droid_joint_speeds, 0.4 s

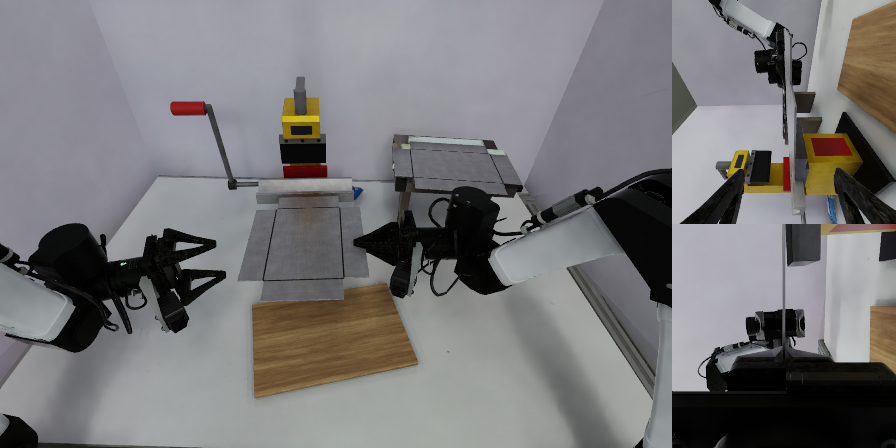R joints 30 116 56 56 -59 -91, 331 -38 178, 0 100 -3, -5 -3 -100, 2. L joints -8 94 19 78 65 87, 280 203 181, 29 -96 0, -1 0 -100, 71. Camera -85 3 589, 75 0 -66, 1 -100 1

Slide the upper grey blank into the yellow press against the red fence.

[0.01, 0.03, 0.01, 0.01, 0.00, 0.01, 1.00, -0.33, 0.17, 0.23, -0.08, -0.31, 0.03, 0.26]
